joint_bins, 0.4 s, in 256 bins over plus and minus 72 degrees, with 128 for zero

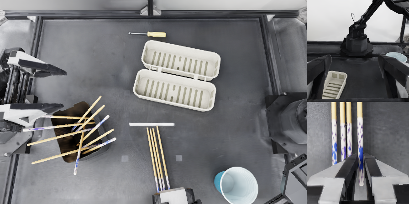R joints 39 42 -12 -28 79 128, -205 -56 21, 51 8 -85, 19 -98 2, 5. L joints 0 -54 66 0 -15 -1, 7 168 334, 2 -100 4, -100 -2 2, 57. Camera -123 -4 691, 28 0 -96, 0 -100 0

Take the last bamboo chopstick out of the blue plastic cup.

128 128 128 128 128 128 0 128 128 128 128 128 128 255
